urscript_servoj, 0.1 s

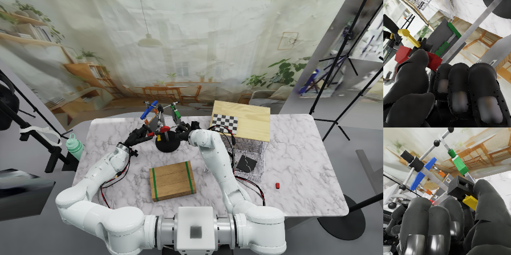R joints -62 -96 67 -94 128 -26 -74, 557 55 298, 89 -10 -45, 9 -92 38, 18, tips 5 -128 191, 19 -146 185, 11 -119 114, 15 -111 103, 21 -115 96. L joints 41 -27 -8 -77 -20 -35 23, 536 239 257, 12 -97 -19, 99 12 4, 15, tips -22 143 198, -16 154 196, -11 118 119, -7 115 105, 2 117 92. Camera -119 -7 1290, 56 2 -83, -1 -100 -3
servoj([-1.0818, -1.6747, 1.1724, -1.6420, 2.2354, -0.4554, -1.2902]) # right
rq_move(204) # right
set_thumb([0.005, -0.128, 0.191]) # right
set_index([0.019, -0.146, 0.185]) # right
set_middle([0.011, -0.119, 0.114]) # right
set_ring([0.015, -0.111, 0.103]) # right
set_little([0.021, -0.115, 0.096]) # right
servoj([0.7161, -0.4631, -0.1357, -1.3360, -0.3522, -0.6052, 0.4050]) # left
rq_move(214) # left
set_thumb([-0.022, 0.143, 0.198]) # left
set_index([-0.016, 0.154, 0.196]) # left
set_middle([-0.011, 0.118, 0.119]) # left
set_ring([-0.007, 0.115, 0.105]) # left
set_little([0.002, 0.117, 0.092]) # left

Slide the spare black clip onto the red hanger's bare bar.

servoj([-1.0808, -1.6764, 1.1705, -1.6420, 2.2374, -0.4553, -1.2896]) # right
rq_move(252) # right
rq_move(255) # left
